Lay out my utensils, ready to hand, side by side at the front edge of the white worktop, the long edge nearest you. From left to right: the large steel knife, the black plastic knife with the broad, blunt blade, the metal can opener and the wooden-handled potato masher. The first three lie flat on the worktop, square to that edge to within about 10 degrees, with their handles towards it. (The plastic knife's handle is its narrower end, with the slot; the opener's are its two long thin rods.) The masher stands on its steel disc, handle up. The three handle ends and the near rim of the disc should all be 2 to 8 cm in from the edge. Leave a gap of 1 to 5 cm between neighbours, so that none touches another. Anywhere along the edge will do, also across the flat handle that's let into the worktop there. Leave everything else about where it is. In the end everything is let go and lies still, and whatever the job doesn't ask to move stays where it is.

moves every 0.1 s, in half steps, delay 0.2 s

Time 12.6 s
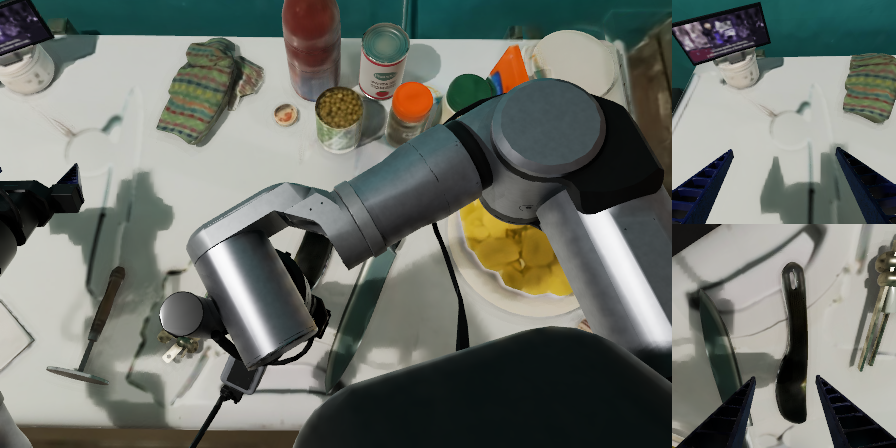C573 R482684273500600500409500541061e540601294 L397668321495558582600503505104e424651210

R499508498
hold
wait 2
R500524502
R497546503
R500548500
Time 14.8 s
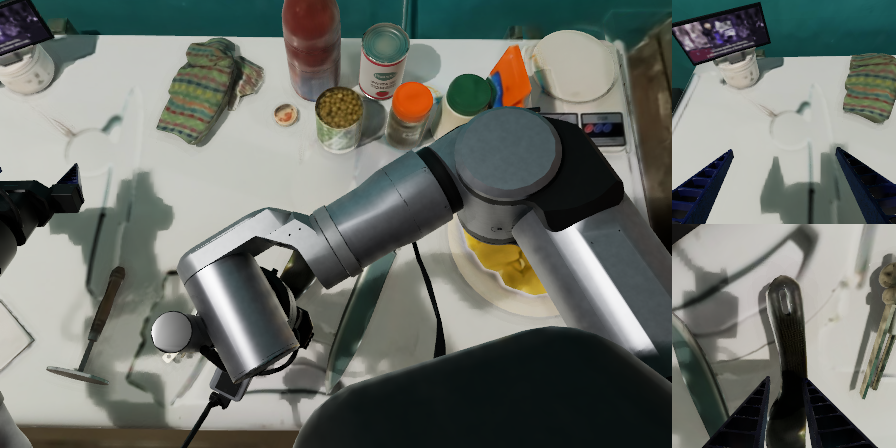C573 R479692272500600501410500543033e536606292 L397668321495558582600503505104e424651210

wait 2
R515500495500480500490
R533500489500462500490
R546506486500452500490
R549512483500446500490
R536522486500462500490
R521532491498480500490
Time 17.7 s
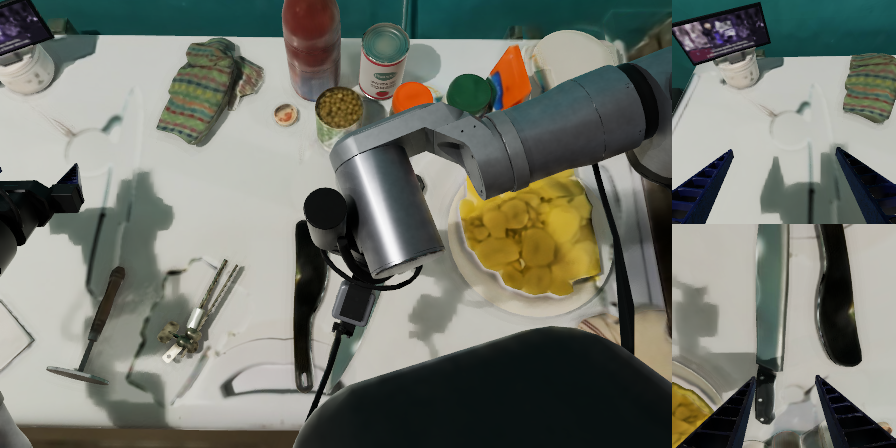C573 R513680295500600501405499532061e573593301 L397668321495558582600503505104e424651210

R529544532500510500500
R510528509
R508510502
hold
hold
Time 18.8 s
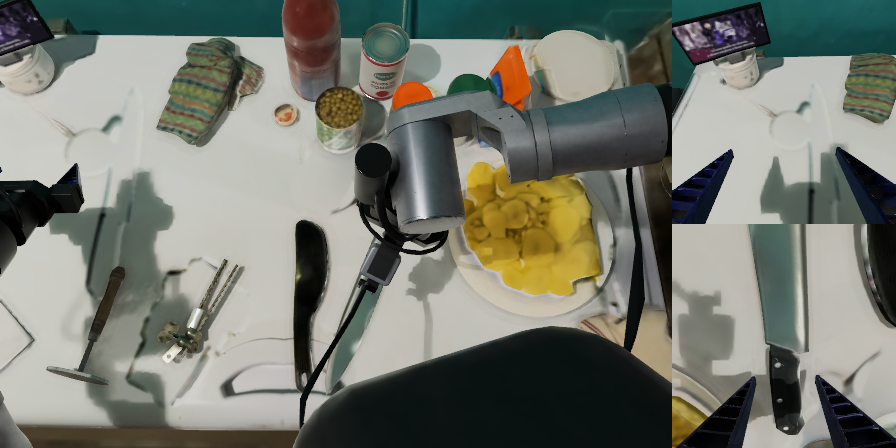C573 R523695306500600500410500543061e583601299 L397668321495558582600503505104e424651210

R500510500500502500495
R500504498500502498495e491492502
R499502498500500500490e493490502
R498500500500498500490
R502500500500500500490
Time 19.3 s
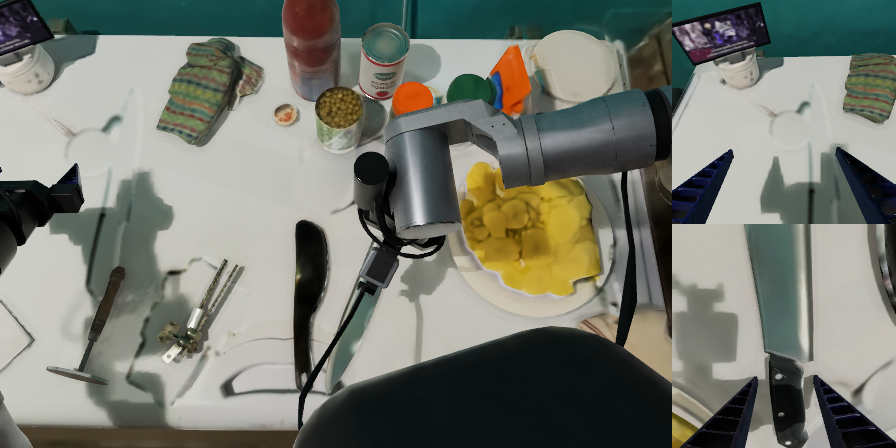C573 R523699306500600500410500544055e582602299 L397668321495558582600503505104e424651210

R502500500500500500490
R500500500500500500490
R500500498500500500490
R500500498500500500490
R500500498500500500490
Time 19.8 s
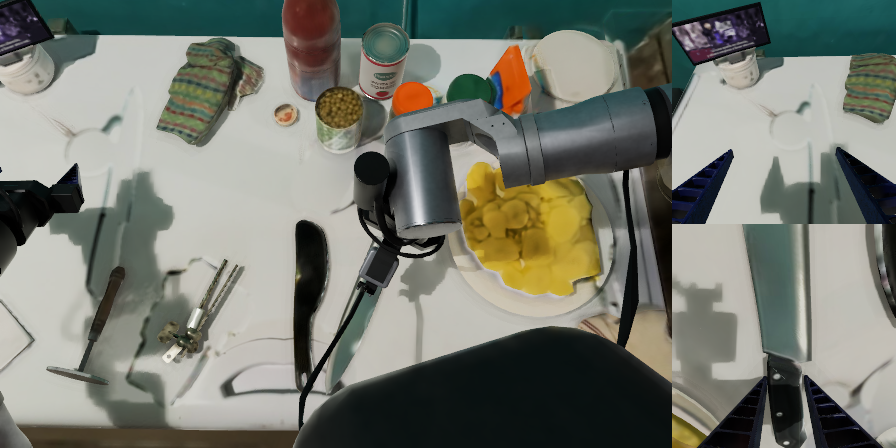C573 R523699306500600500410500544037e582601299 L397668321495558582600503505104e424651210

R500500500500500498490
R500500500500500498495
R500500500498500500495
R500500500498500500495
R500500500500500500505
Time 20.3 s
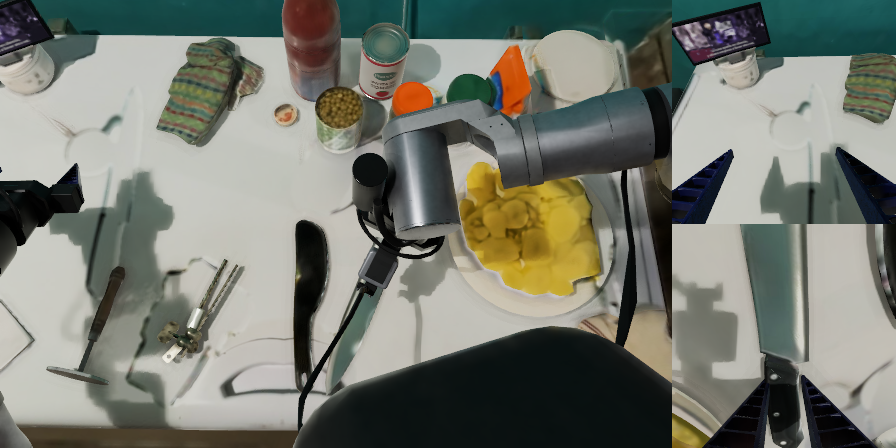C573 R523699306500600500410500544033e582601300 L397668321495558582600503505104e424651210

hold
hold
R500486500500500500490
R500474500
R498456501
R498446501
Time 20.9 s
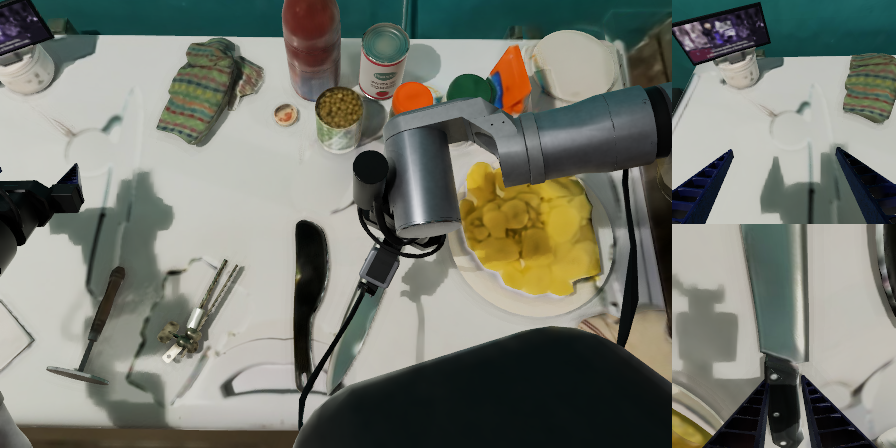C573 R523697306501600500410501544033e582600300 L397668321495558582600503505104e424651210

R497446503
R498450501
R498470501
R496490501
hold
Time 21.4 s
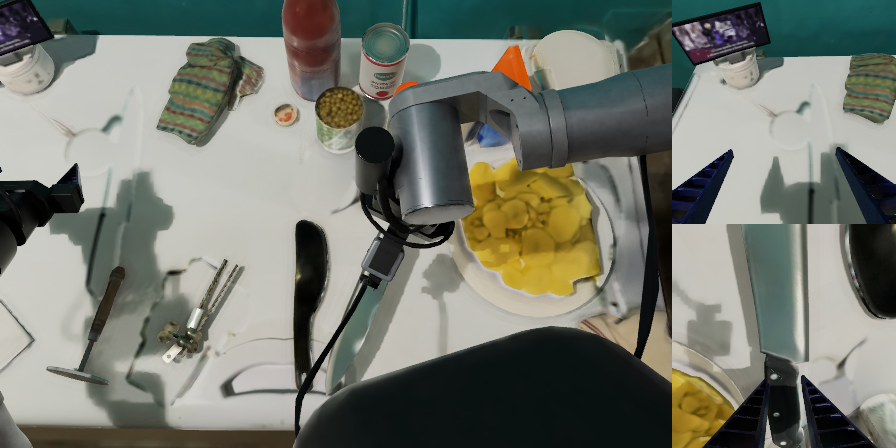C573 R523686306501600500410501544033e583594299 L397668321495558582600503505104e424651210

hold
R484496490500522500490
R470492480500546500490
R453488472500562502490
R448488469502572500490
R444490466502574500490
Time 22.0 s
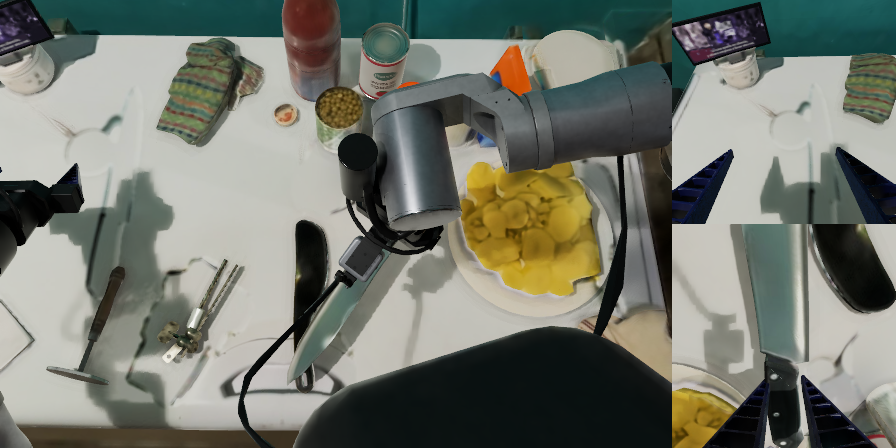C573 R519684303501600500424501565033e579595300 L397668321495558582600503505104e424651210

R444494466500574500490e442524501
R446496469500576500490e445528499
R446498467500576502490
R446498467500576500490
R446498467500576500490
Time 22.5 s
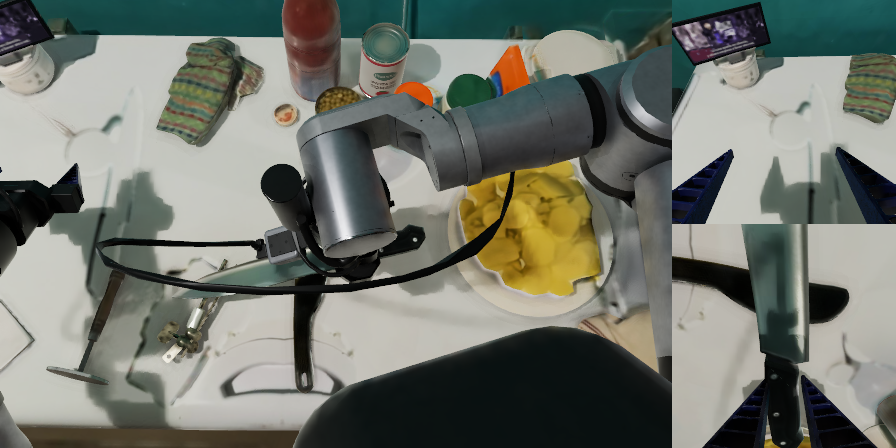C573 R506683294501600500486500599033e564599300 L397668321495558582600503505104e424651210

R446498469502576500490
R448498469500576500490
R446498467500574500490
R446500467500576500490
R447502465500576500490e455522481
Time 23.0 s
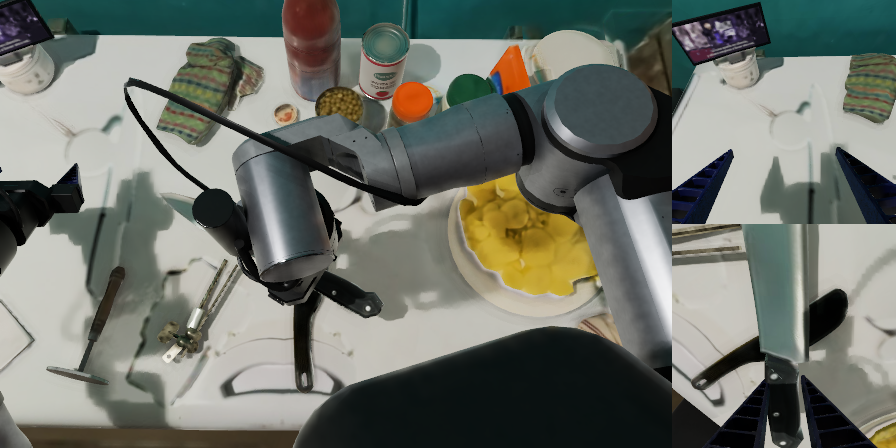C573 R492683285501600500556499583033e550602298 L397668321495558582600503505104e424651210

R446502467500576500490e458522480
R447508465500576500490
R448510467500576500490
R457526475500558502490
R467540482500542502490
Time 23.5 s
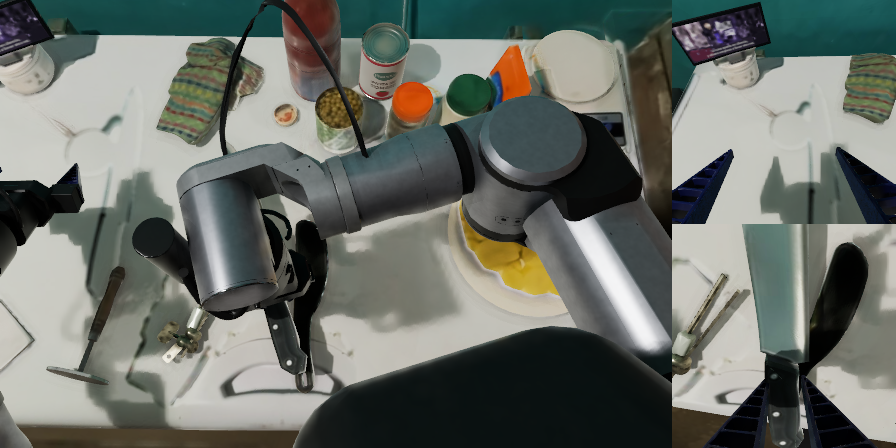C573 R479684276502600500597498523033e539606293 L397668321495558582600503505104e424651210

R488554489500524498490
R497560495
R502546500
R502530500
R498514500500500500521
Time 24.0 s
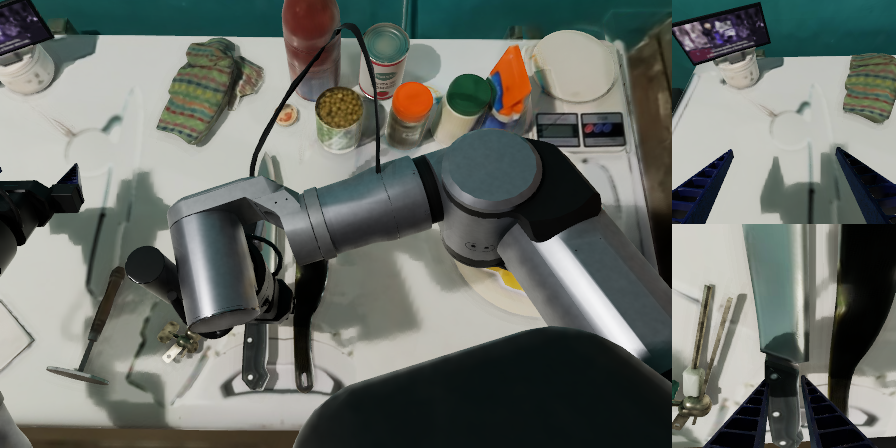C573 R473695273501600500600499497033e534612289 L397668321495558582600503505104e424651210

R500506498498500500521
R500502500498500501513
Re500490502
Re498490501
hold
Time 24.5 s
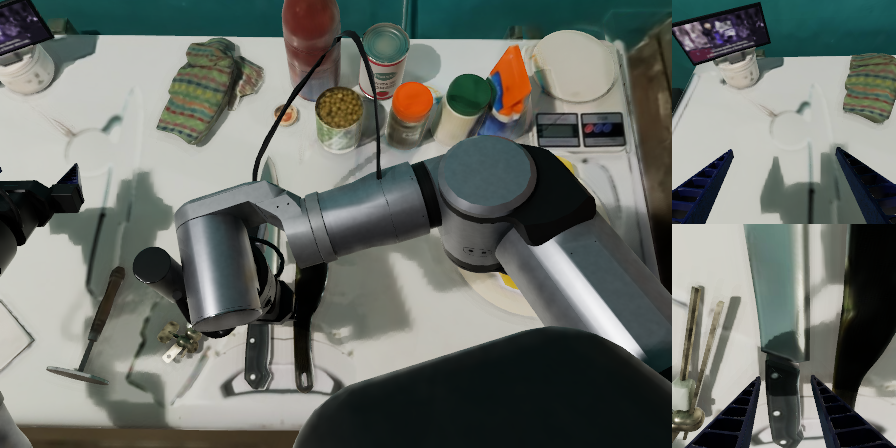C573 R473698273501600499600499497051e534614288 L397668321495558582600503505104e424651210

hold
hold
R500470500 L514504485494486482500
R502440500 L528508470488472466500
R521430515502504500500 L541508458482462455495
R547434528502508500500 L545506451480456446495
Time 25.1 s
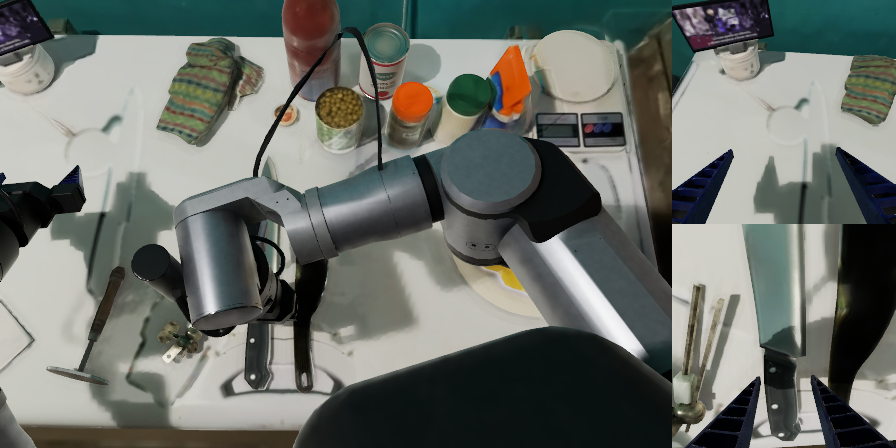C573 R474695273502600499600498497051e536611290 L398669319494561579599493513104e425652211

R580450544500514500510 L547506450480452448494
R601464551500518502510 L547508450479448450500
R614472556500520500512 L551508451481446452500
R613472554498520500508 L547508450480444456500e507502506
R611474553498520500510 L548508448479442458494e462486477
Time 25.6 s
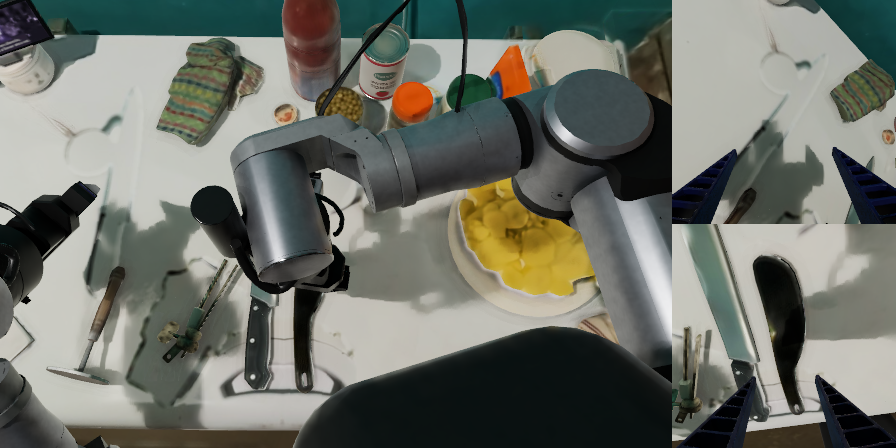C573 R492681283501600500599499484062e554603298 L410673305495578563569457558097e431654216

R612478556500520500507 L547512443476442463494
R612478558500520500510e619492485 L547516441473440465494
R612478556500520500507e613492476 L549518440473436467500e422446465
R612478556500522502506 L550518436472430471500e430442475
R612476558500522502500 L552518436472426471500e440442486
